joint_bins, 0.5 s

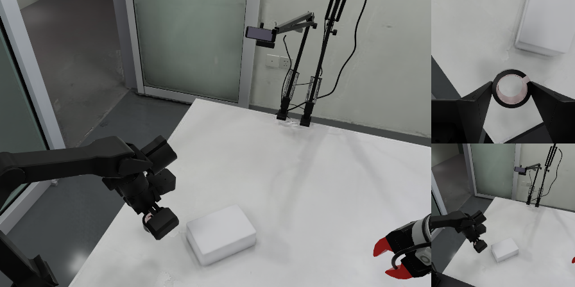R joints -29 83 60 -54 0 1, 254 -143 115, 21 -12 -97, -50 -87 0, 50. Camera -195 -447 809, 72 25 -65, 35 -94 3

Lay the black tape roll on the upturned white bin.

96 219 218 128 128 129 89
